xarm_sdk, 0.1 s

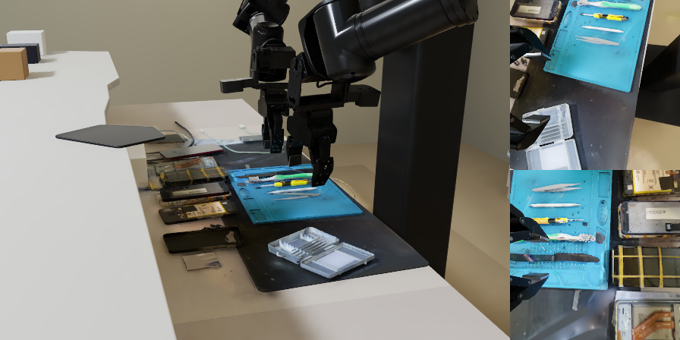R 195 -79 77, 3 8 -100, -3 -100 -8, 46. L 234 241 116, 3 -17 -99, -17 97 -17, 79. Camera 612 1185 468, -27 -91 -32, -96 28 0
right.set_servo_cartesian([195.3, -78.7, 76.7, -175.3, -1.7, -2.1])
right.set_gripper_position(363)
left.set_servo_cartesian([234.0, 240.6, 115.5, -170.1, 0.1, -169.8])
left.set_gripper_position(626)

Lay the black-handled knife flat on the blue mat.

right.set_servo_cartesian([196.5, -90.6, 108.9, -169.7, -4.1, -2.8])
right.set_gripper_position(631)
left.set_servo_cartesian([234.1, 240.6, 115.4, -170.1, 0.1, -169.8])
left.set_gripper_position(634)
